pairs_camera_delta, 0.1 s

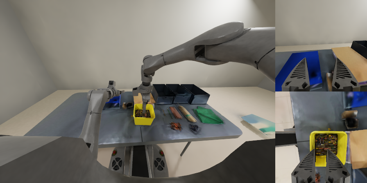R 52 154 673, -3 86 51, 2 -51 86, 46. L -202 -3 815, 2 -6 100, 100 2 -2, 119. Base. Camera 619, 2 -87 -50

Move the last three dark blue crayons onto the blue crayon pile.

R: position x=-20 y=+6 z=+4 rotation rx=-0.4 ry=+0.1 rz=-0.2 grip=+1 | L: position x=+0 y=+0 z=+0 rotation rx=+0.0 ry=+0.0 rz=+0.0 grip=-1 | base forward=+0 left=+0 turn_left=+0.0
